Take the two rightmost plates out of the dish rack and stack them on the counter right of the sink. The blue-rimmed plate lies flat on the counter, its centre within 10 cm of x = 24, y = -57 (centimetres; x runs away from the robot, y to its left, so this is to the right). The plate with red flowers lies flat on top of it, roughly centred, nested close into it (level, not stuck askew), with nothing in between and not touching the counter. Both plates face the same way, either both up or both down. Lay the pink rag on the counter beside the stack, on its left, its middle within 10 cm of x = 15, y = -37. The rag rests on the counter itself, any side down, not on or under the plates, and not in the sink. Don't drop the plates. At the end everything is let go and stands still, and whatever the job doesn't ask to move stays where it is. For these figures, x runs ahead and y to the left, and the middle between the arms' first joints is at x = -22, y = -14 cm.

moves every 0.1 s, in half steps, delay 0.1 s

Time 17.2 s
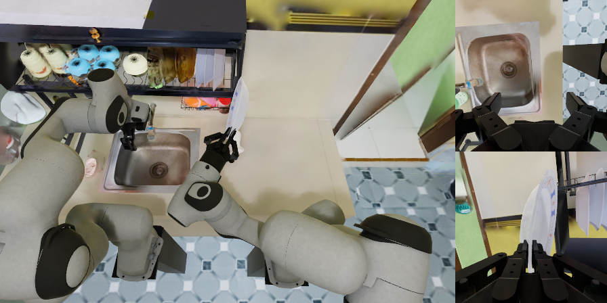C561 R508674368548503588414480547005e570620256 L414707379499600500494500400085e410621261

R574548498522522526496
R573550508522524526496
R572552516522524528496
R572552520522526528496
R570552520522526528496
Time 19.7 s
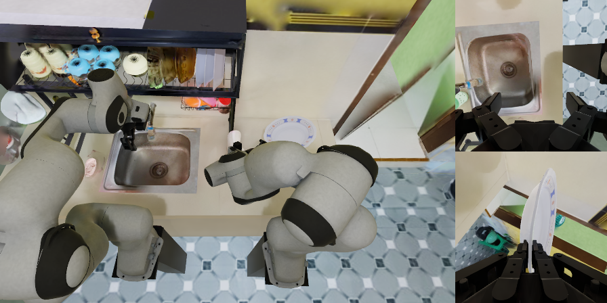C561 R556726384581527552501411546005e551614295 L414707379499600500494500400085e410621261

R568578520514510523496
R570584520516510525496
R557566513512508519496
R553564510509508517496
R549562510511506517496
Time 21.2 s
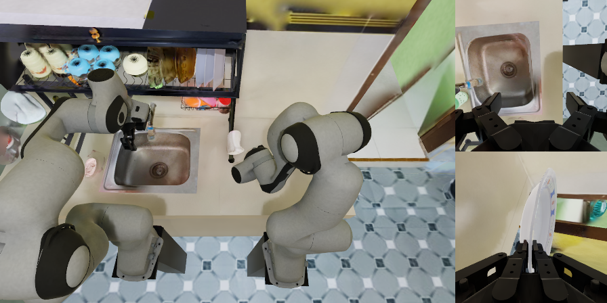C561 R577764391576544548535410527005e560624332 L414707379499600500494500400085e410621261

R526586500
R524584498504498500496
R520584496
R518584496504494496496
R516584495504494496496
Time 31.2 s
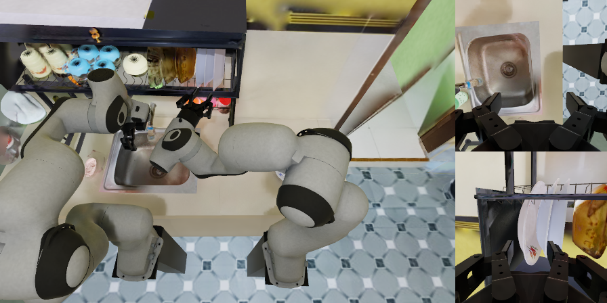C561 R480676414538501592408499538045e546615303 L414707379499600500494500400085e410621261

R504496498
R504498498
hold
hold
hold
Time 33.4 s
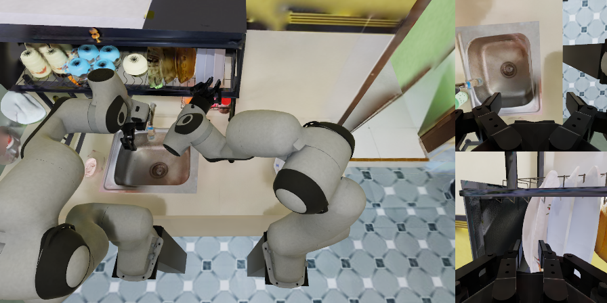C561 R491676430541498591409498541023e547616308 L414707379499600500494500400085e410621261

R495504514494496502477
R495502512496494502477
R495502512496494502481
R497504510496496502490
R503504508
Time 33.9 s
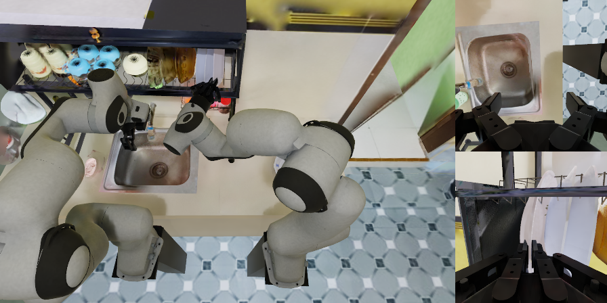C561 R490676431540499592408497540004e547616309 L414707379499600500494500400085e410621261

R501504506
R500506502
R500506498
R500506496
R500506496
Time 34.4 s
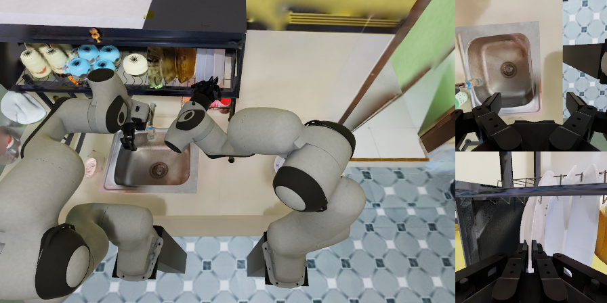C561 R490675432539500592408497539004e547616309 L414707379499600500494500400085e410621261

R500506496
R500496496
R500486496
R500476496
R500466496
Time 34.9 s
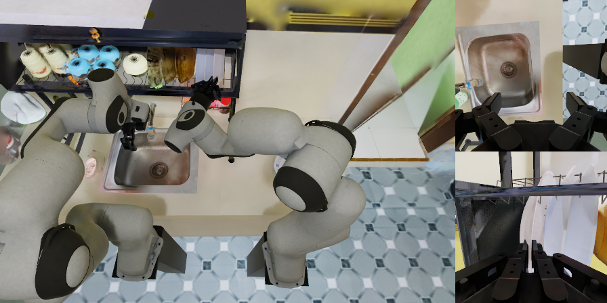C561 R490675432538501592408497538004e548616309 L414707379499600500494500400085e410621261

R501458494
R501450494
R505438488
R509426483
R512414479506504499496
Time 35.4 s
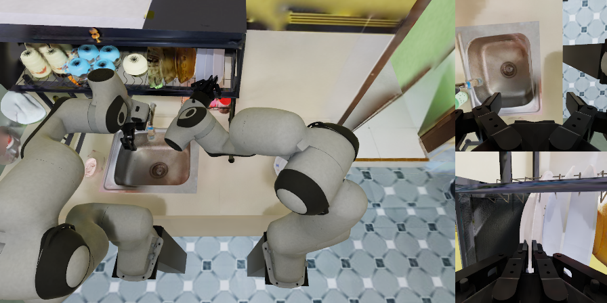C561 R490674432538503593407499538004e548615307 L414707379499600500494500400085e410621261

R518406474506504499496
R518416476508504499496
R516432481508504499496
R517448485508504499496
R517460489506504499496
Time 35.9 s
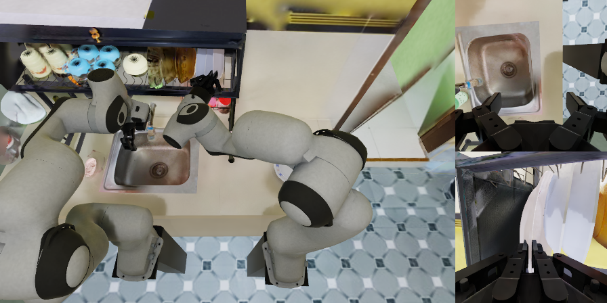C561 R490667430537503593407499537004e549614301 L414707379499600500494500400085e410621261

R515464491506506501496
R515462491506506501496
R513462491506504499496
R509470491506504499496
R505482494
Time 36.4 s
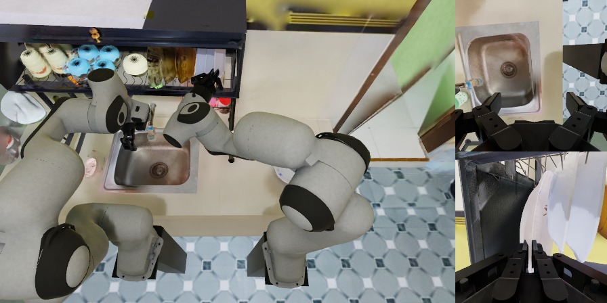C561 R491663429538502593407498538004e550614299 L414707379499600500494500400085e410621261

R502496496
R500504498
R500508498
R500506500
R498504500
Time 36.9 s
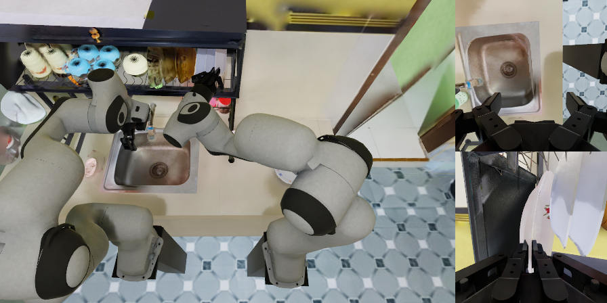C561 R492661428539501592408498539004e550614297 L414707379499600500494500400085e410621261

R498502502
R496502504
R498502504
R498502504
R496500504
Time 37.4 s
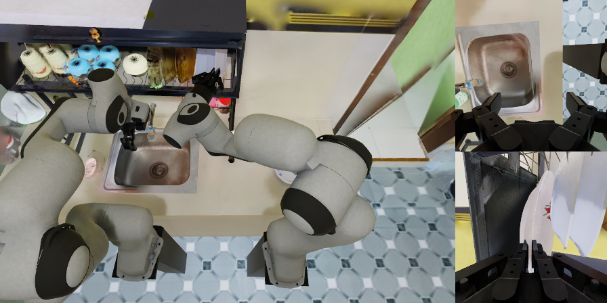C561 R492662428539501592408498539004e550614298 L414707379499600500494500400085e410621261

R496500504
R496498502
R496498502
R498498502
hold
hold
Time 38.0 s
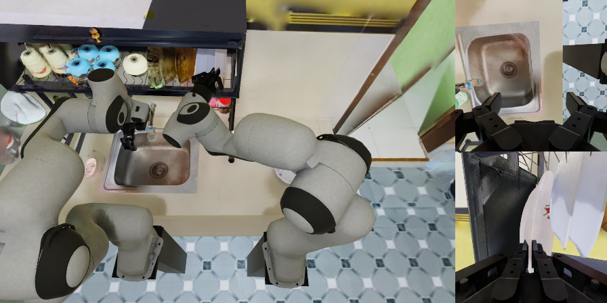C561 R492662429539501592408498539004e550614298 L414707379499600500494500400085e410621261

R498500476
R498500452
R498500430
R501498414
R506494405
R512492401
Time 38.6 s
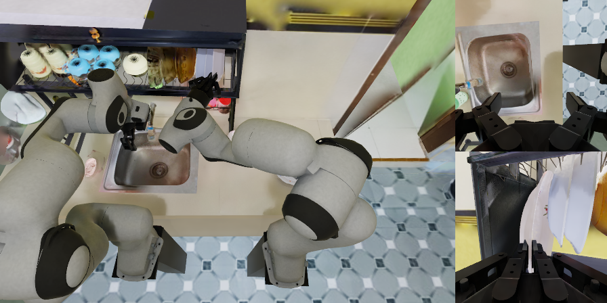C561 R490663422539503592408497539004e550614294 L414707379499600500494500400085e410621261

R514492402
R514494402
R514494404
R514496404
R514496406
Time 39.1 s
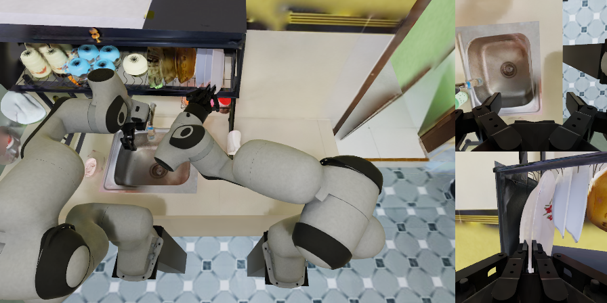C561 R489662405539503592408496539004e553613282 L414707379499600500494500400085e410621261

R514494406
R516494408503500494496
R516494408501500494496
R516494410501500494496
R516494410501500492496
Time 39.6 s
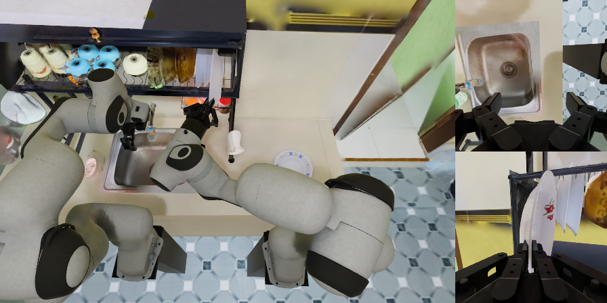C561 R488662391539503592408495539004e557614273 L414707379499600500494500400085e410621261

R521496412503502494496
R525498414503502494496
R537508421506504498496
R550514428508506499496
R566522444510508505496
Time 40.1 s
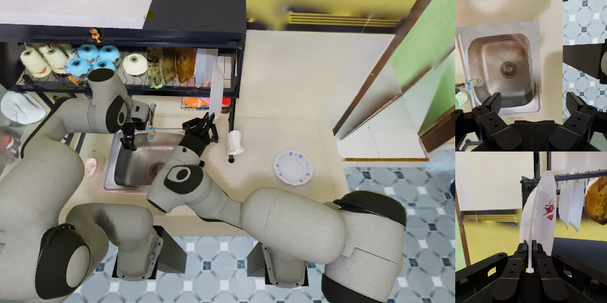C561 R489663376540503592408494540004e561616265 L414707379499600500494500400085e410621261

R577528457513510509496
R584534467513510511496
R586536471513510511496e527528438
R584536475513510513496e525528440
R584534475515510515496
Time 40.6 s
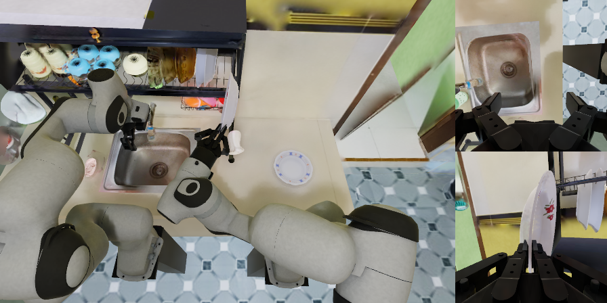C561 R501670370546502589412485546004e566619259 L414707379499600500494500400085e410621261

R581536481517512517496
R579540485518514519496
R578544493520516520496
R576546500520518522496
R575548510520520524496 L482516502
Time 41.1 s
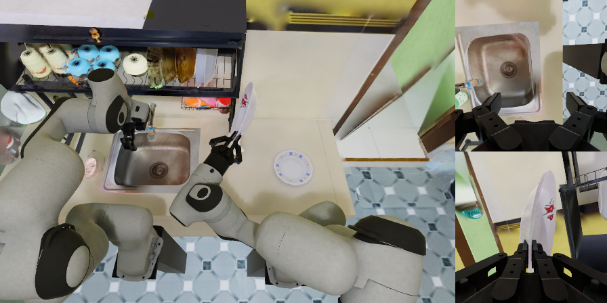C561 R513678367553502585420469551004e567620256 L414707379499600500494500400085e410620262

R572550516520520524496 L466532505
R568554520520522526496 L450546506
R566558523520522526496 L439554511
R564560523520524528496 L433558514
R562560523520524528496 L433556516502506502500
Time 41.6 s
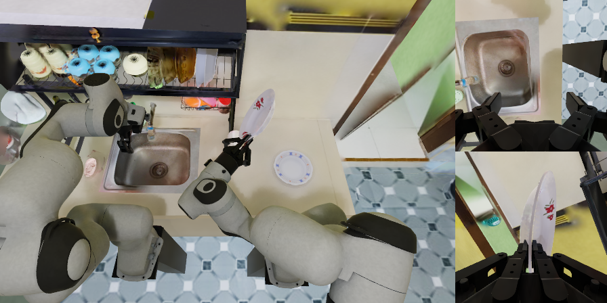C561 R523686370562503578432451555004e562619258 L409712379500600499496499400085e410620264

R562560523520524526496 L435556516502506502500
R562560521518524527496 L435556516502506502500
R562562521518522527496 L437556515502506502500
R562562519518522527496 L435556516502506502500
R560562519518522527496 L435556516502506502500
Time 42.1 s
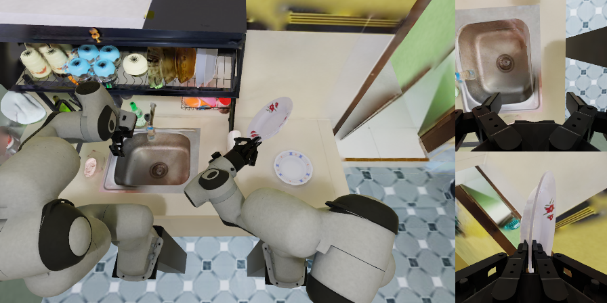C561 R534698375572508569454432557004e555616267 L397723381501600499495499400085e410617271

R560562521518520527496 L435556514502506502500
R558564523516518527496 L435558514502506502500
R556566525516516529496 L435558514502506502500
R555566528514514529496 L433558514502504504500
R555566529514512527496 L433558514502504504500
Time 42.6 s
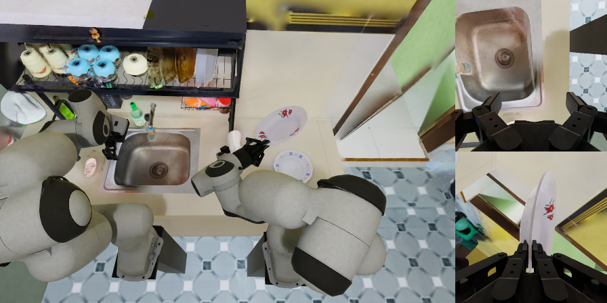C561 R544708378579515559475420554004e551615276 L387733382501600499494499400085e408614280

R559566531514512527496e495494557 L433558514500506504500
R561568531514510525496 L433558514500506502500
R561570529514510525496 L433558514500506502500
R560572527514510525496 L429556518500506504500
R558572525512510527496 L429556520500506504500
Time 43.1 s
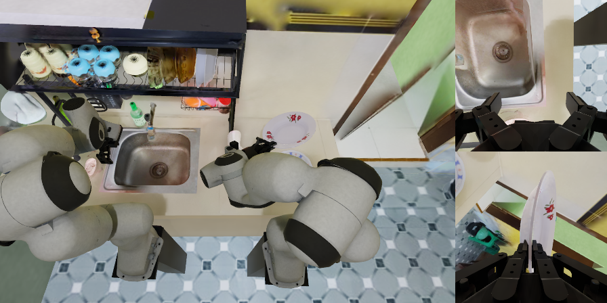C561 R553718382581522554493412547004e550614286 L377743382501600499493500400085e406613291

R558572525512508527496 L427556520500506504500
R558570523512508527496 L427556520
R560570523512508525496 L429556520
R560570521512508525496 L432558522
R558572519512508525496 L432558522
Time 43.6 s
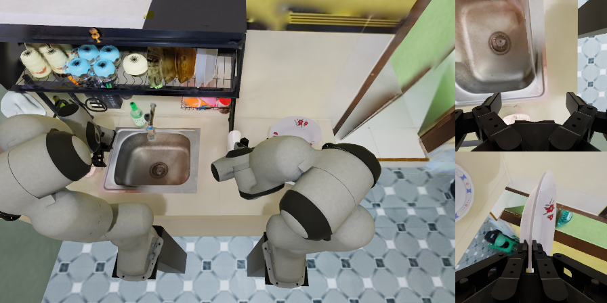C561 R562729387581531550511408539004e551614296 L366753384500600499492499400085e403613305

R556574517510508525496 L430558522
R554576516510508525496 L430560522
R549580514508506525496 L427560520
R545582512508506523496 L427560520500504502500
R541584511506504522496 L427560520
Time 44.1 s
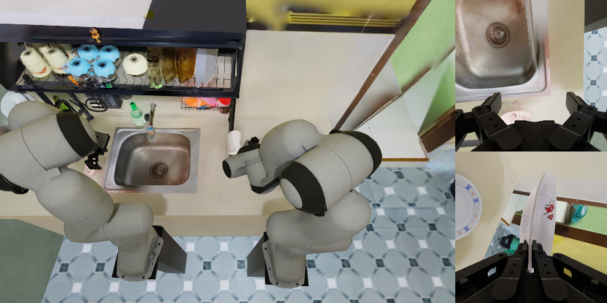C561 R570739390580537548524408531004e554615307 L357761385501600499492499400085e401616318

R537586509506504522496 L425560520
R531590507504502520496 L428560524
R527592508504502518496 L430560526502506502500
R522594504501502516496 L430560528502506502500
R520594502501500514496 L430560528
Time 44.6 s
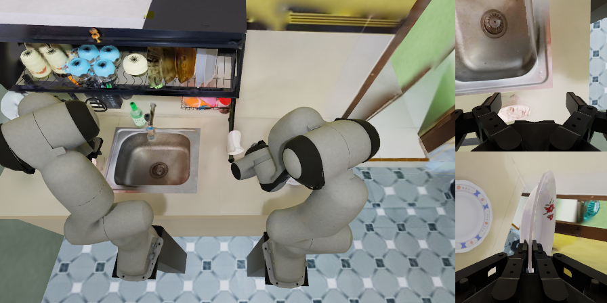C561 R577753392577542548533409526004e558618321 L345770386501600499491499400085e396621331

R518592500501500510496 L428558528
R518590498501498506496 L428558530
R514590497 L426556532
R512592495 L427556534
R509592493500496504496 L425554534
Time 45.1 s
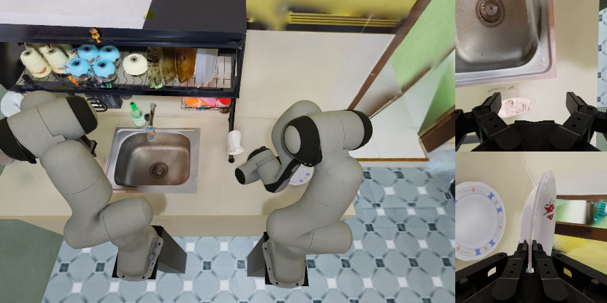C561 R579767392575545549537411526004e563627336 L334779388501600499490499401085e389629341

R507592493 L425554536502504502500
R507590493500494502496 L425552536
R505588494 L425552538
R503588492e496576569 L427550540
R501588492500494502496e491576563 L427548540504504500500
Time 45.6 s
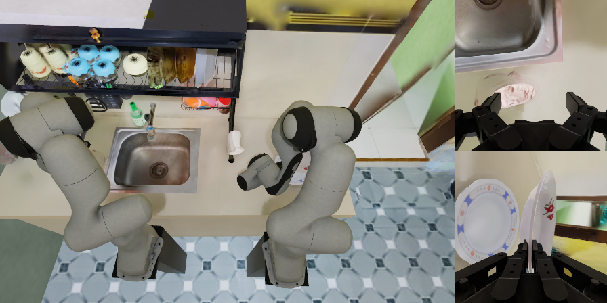C561 R581784392573546551537411527004e566639351 L320787392499600498489498401085e381638348

R499564494 L449536534
R499558494 L453534532
R501552494 L457530532
R501548494500496500496 L457528532
R501538492 L466522527
